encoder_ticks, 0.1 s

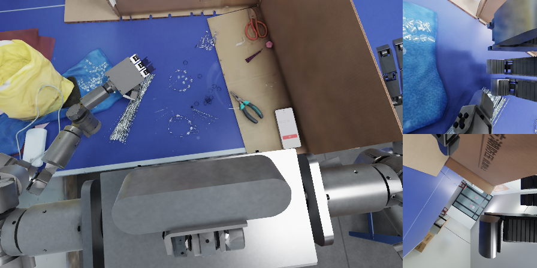R joints -157 58 -72 122 8 87 158, 263 -500 345, 94 0 -34, -34 1 -94, 124, tips -60 -28 152, -103 -170 146, -78 -190 142, -5 -90 64. L joints -105 -61 -51 71 -149 -39 -27, 491 197 23, 28 7 -96, 80 -57 19, 8, tips -57 97 112, -56 112 111, -29 126 116, -11 105 32. Camera 65 -2 910, 17 -2 -99, -12 -99 0
258,2713,1231,3432,2142,3037,3851,124,-60,-28,152,-103,-170,146,-78,-190,142,-5,-90,64,853,1350,1466,2860,355,1604,1738,8,-57,97,112,-56,112,111,-29,126,116,-11,105,32

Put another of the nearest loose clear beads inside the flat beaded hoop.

258,2713,1231,3432,2142,3037,3851,124,-60,-28,152,-103,-169,146,-79,-190,142,-5,-90,64,822,1213,1547,2842,342,1739,1788,8,-57,97,112,-56,113,112,-29,126,116,-11,105,32
